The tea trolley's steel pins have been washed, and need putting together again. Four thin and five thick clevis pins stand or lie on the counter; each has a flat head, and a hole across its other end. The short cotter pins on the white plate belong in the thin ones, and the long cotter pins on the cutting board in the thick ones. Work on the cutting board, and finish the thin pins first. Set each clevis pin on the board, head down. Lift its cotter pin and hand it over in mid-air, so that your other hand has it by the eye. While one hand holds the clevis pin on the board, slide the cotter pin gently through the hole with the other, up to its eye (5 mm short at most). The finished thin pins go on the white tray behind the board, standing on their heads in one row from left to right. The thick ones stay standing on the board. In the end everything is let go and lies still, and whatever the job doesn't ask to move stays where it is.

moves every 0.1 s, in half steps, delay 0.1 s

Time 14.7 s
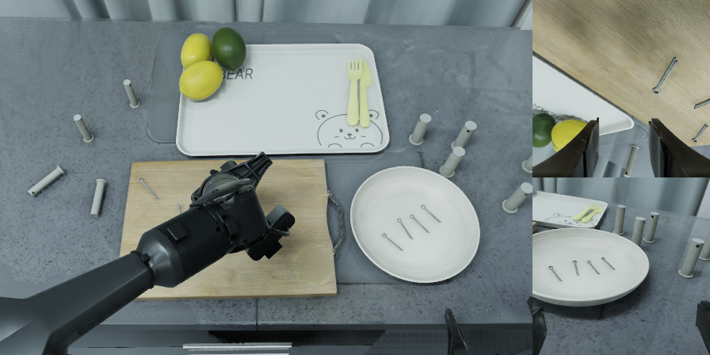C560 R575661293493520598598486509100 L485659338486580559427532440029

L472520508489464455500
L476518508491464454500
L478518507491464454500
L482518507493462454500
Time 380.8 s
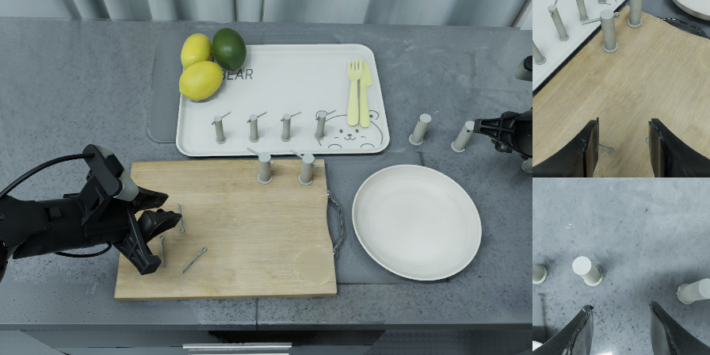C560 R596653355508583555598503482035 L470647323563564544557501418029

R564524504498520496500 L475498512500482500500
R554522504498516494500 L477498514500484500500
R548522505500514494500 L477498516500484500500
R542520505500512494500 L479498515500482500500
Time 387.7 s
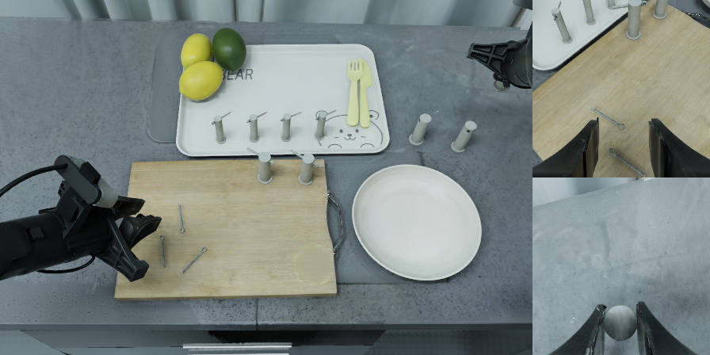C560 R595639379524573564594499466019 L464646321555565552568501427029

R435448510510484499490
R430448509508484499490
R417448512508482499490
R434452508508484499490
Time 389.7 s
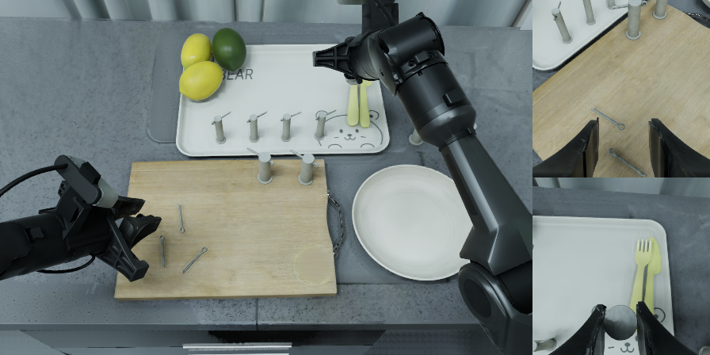C560 R536637380496574567600500507019 L464646321555565552568501427029

R437462480510484503490
R432464478510484503490
R422464475510482503490
R439460480510486505490
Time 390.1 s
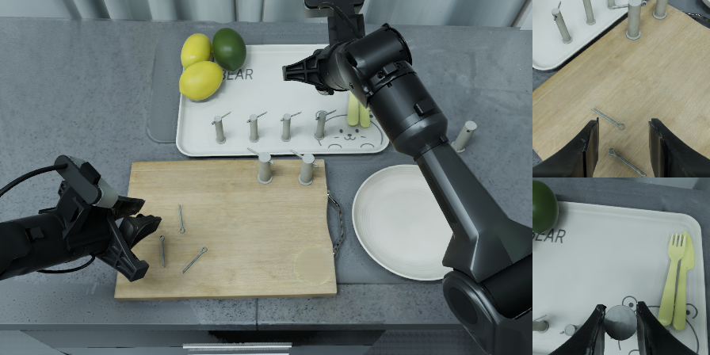C560 R524639377490575566599499515019 L464646321555565552568501427029

R438462478510486505490
R432464474510484505490
R424468469510482505490
R440464476510486505490
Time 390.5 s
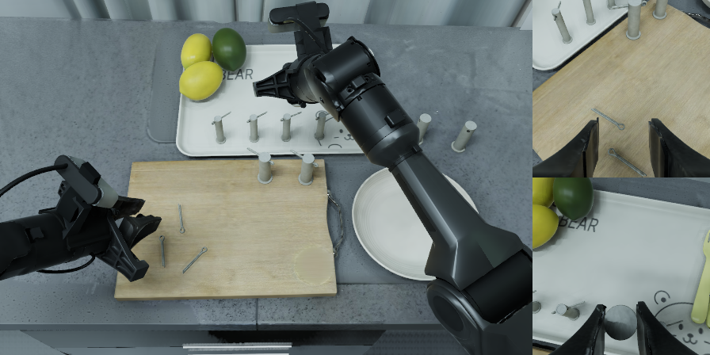C560 R513641373486576564597499523019 L464646321555565552568501427029

R438466474510486505490
R436472470510484505490
R428474467511482507490
R444470474511486507490
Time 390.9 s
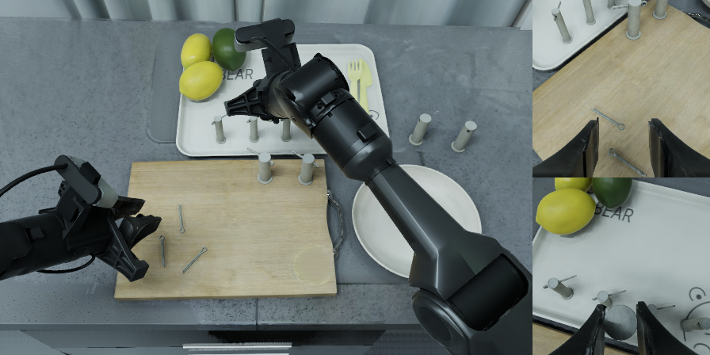C560 R503644368480576562595499531019 L464646321555565552568501427029

R444476470508486505490
R442484466508486505490
R433490460506484506490
R450482469508488505490
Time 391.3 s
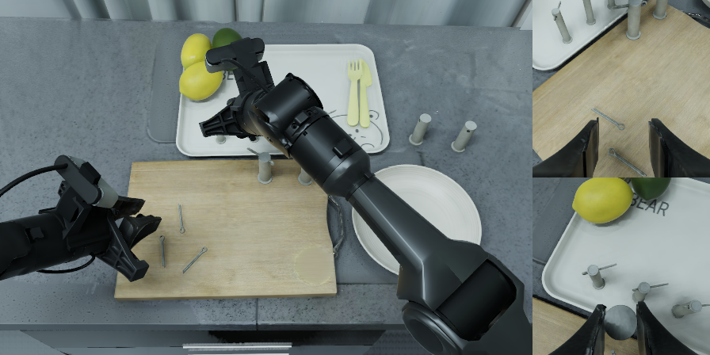C560 R493647363476577560592499539019 L464646321555565552568501427029

R452486467508486505490
R452494465506486506490
R460490471506488506490
R468490472506490506490
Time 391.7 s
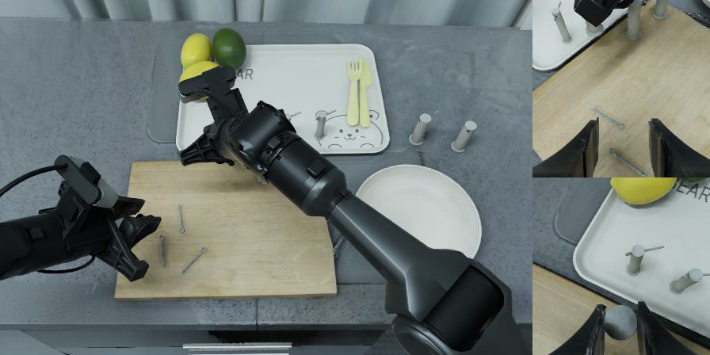C560 R485654356472578556589498546019 L464646321555565552568501427029

R476492476506490506490
R485488481507492508490
R493480486509494507490
R497470490509496509490
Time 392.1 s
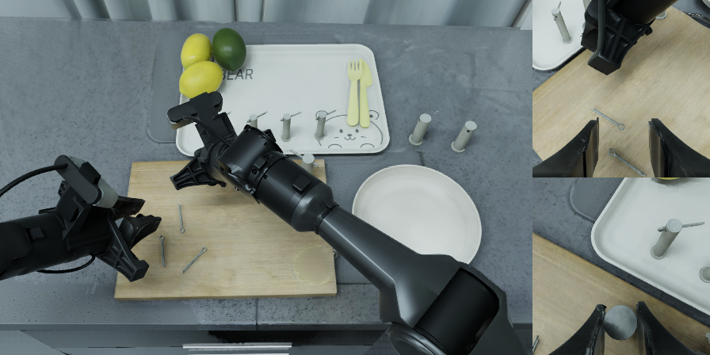C560 R482662352471580553586498550019 L464646321555565552568501427029

R499464492509498509490
R500456496511498509490
R502456498509498509490
R504462498509498507490
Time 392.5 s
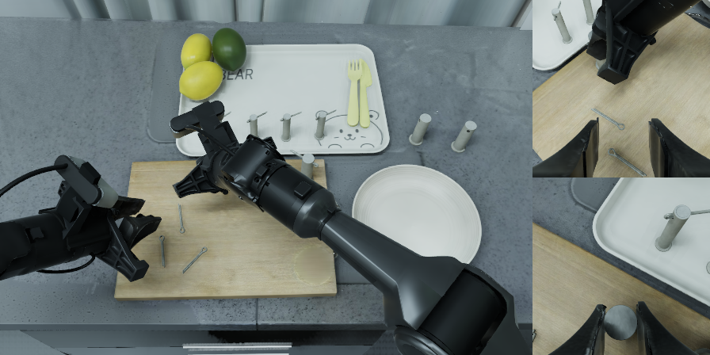C560 R482664351470580553586498551019 L464646321555565552568501427029

R506466498507500508490
R506464500507500508490
R506470500506500506490
R506476502506500506490
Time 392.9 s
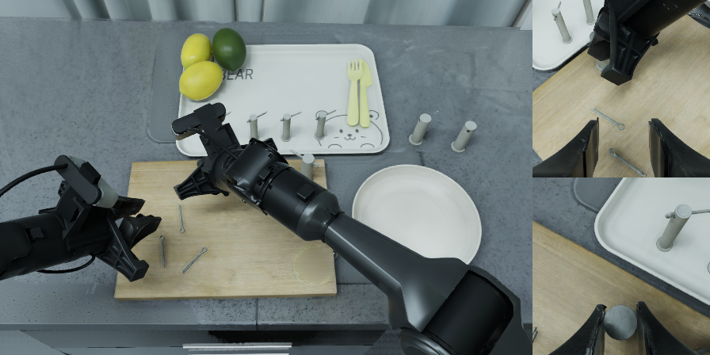C560 R482664350469579553585499552019 L464646321555565552568501427029

R506476502504502506490
R506476502504502506490
R506476502
R506476502
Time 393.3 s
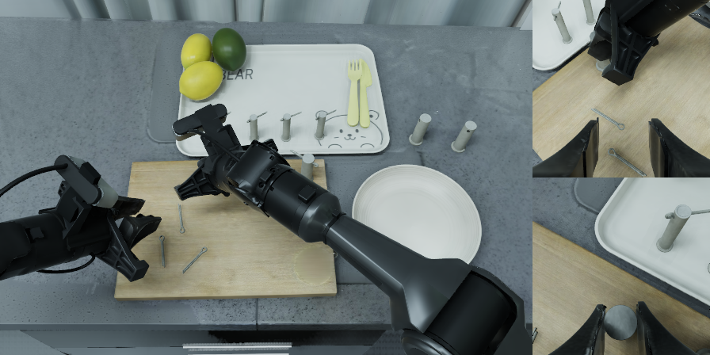C560 R482664350468578554586499552019 L464646321555565552568501427029

R506476502
R506476502
R506476502
R504478502
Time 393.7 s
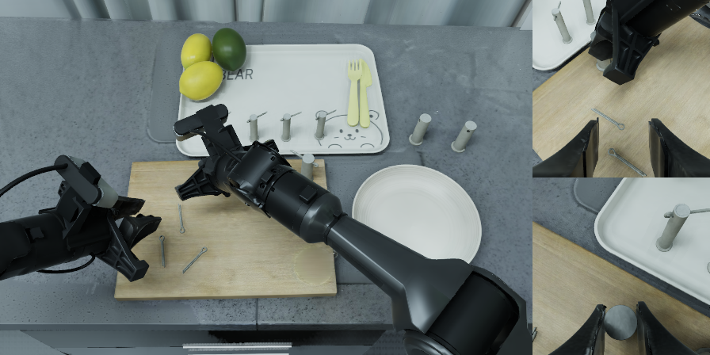C560 R482664350468578554586499552019 L464646321555565552568501427029

R502478502
R500482500
R498488500
R498492500
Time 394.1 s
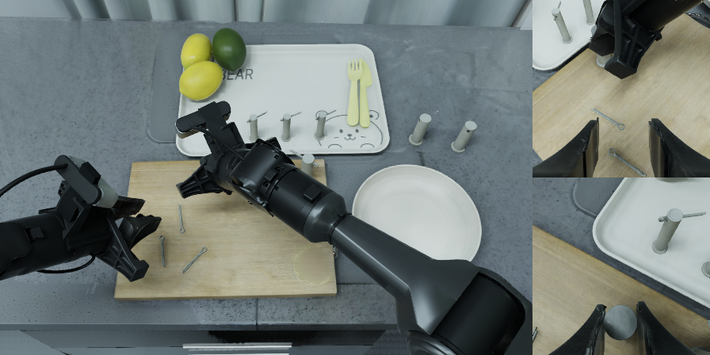C560 R483662350468577555586500551019 L464646321555565552568501427029

R498496500
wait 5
R498502500
R498506500
R498510500
R496514500
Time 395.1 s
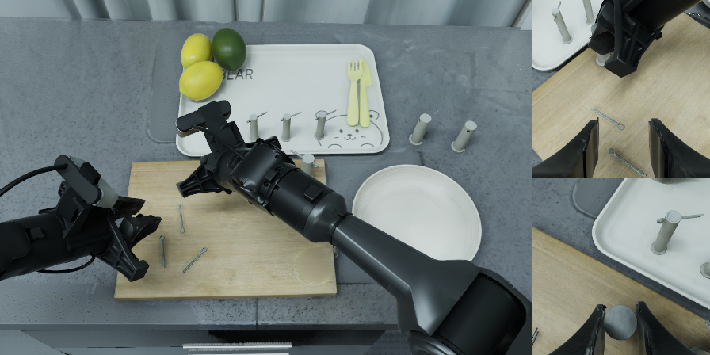C560 R483662351468577555586500551019 L464646321555565552568501427029

R496518500
R496522500
R496520498
R496518498
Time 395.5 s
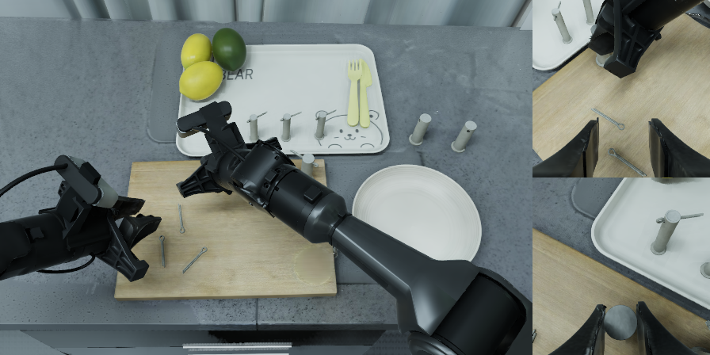C560 R483663351468577556586500551019 L464646321555565552568501427029

R496514498
R496514498
R496514498
R496512498
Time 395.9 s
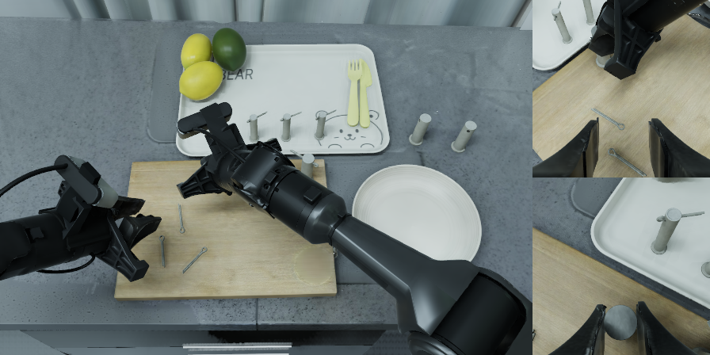C560 R483663351468577556586500551019 L464646321555565552568501427029

R498510498
R498508500
R498506500
hold
